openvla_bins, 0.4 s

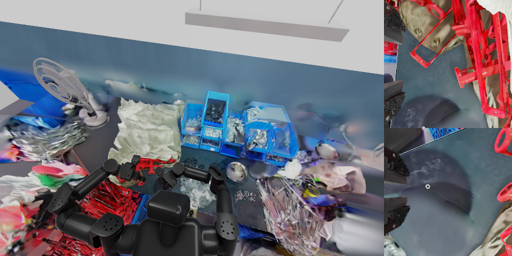R -191 461 1132, -20 54 82, 64 -56 52, 20. L -405 390 1098, 0 52 85, 98 16 -10, 58. Camera 1234, 3 -66 -75

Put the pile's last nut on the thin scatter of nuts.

116 135 138 128 127 128 63 128 128 128 128 128 128 181
